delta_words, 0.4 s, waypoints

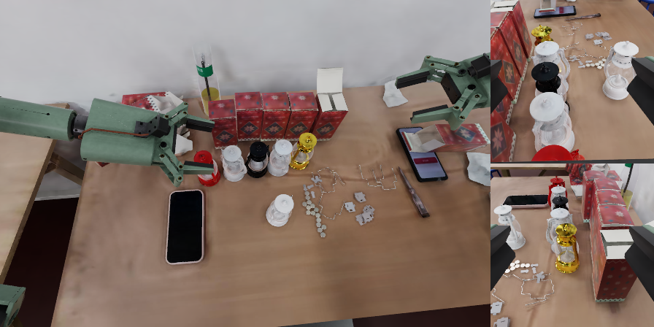R 300 330 291, -93 35 -4, -5 0 100, 71. L -58 365 207, 91 40 6, 4 5 -100, 75. Camera 551, 0 90 43, 100 0 0

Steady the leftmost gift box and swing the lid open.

R right 23 up 80 near 79 cw 1 tipleft 3 open 4 L left 74 down 21 away 111 tipnear 3 cw 2 tipright 2 open 1
